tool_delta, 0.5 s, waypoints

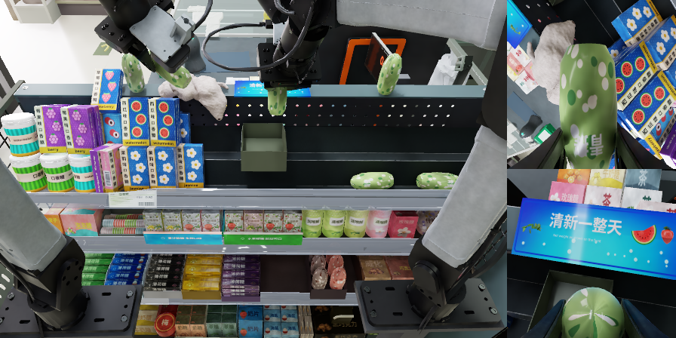R 48 371 576, -15 84 52, 99 7 16, 35. L -155 293 534, 16 92 35, -62 37 -70, 34. Camera 566, 0 72 69, 100 -1 0

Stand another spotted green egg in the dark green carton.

R488502501498496500496 L500500500500500500495
